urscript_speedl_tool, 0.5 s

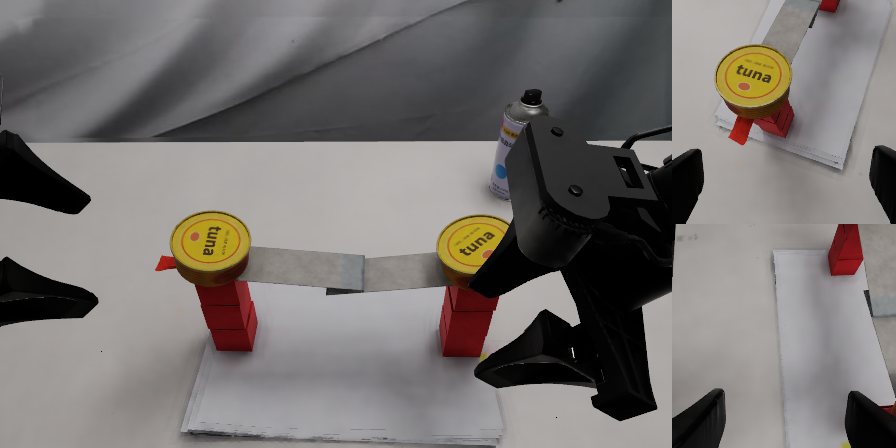R 93 280 196, -58 81 9, 14 0 99, 64. L -208 256 257, 55 77 33, 34 15 -93, 93. Camera 488, -3 69 73, 100 4 0

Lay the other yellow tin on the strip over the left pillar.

speedl(in_tool([-0.010, -0.010, -0.012, 0.00, 0.00, 0.00]), a=5) # right
rq_move(90) # right
speedl(in_tool([-0.001, -0.001, 0.000, 0.00, 0.00, 0.00]), a=5) # left
rq_move(15) # left
